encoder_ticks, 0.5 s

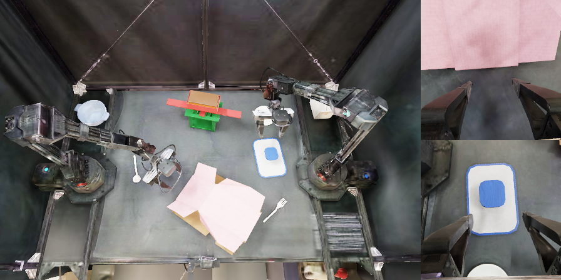R joints -50 6 25 22 92 -153, 136 -253 101, -62 -4 -78, -9 100 2, 69. L joints 14 -2 54 -75 29 113, -24 125 46, -37 -55 -75, -82 57 0, 59. Camera -308 4 1033, 42 -2 -91, -2 -100 1
1475,2114,2337,2294,3092,306,69,2204,2026,2666,1189,2383,3332,59

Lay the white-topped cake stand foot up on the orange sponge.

1490,2125,2379,2301,3059,302,70,2204,2026,2666,1189,2383,3332,58
